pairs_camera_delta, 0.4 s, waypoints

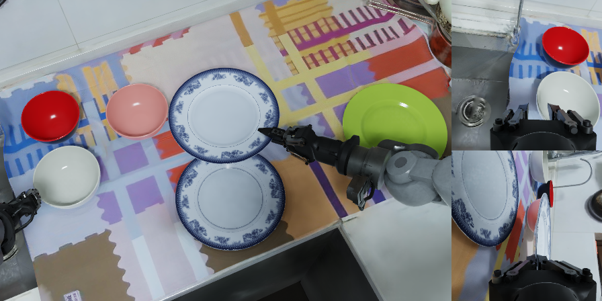R 73 -39 1032, -85 -28 45, -26 -52 -81, 5. L -375 87 969, -6 -19 98, 90 -43 -3, 34. Camera 1004, 0 -43 -90

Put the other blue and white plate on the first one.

R: position x=+8 y=+96 z=-31 rotation rx=-0.7 ry=+0.6 rz=-0.3 grip=-5 | L: position x=+0 y=+0 z=+0 grip=+1
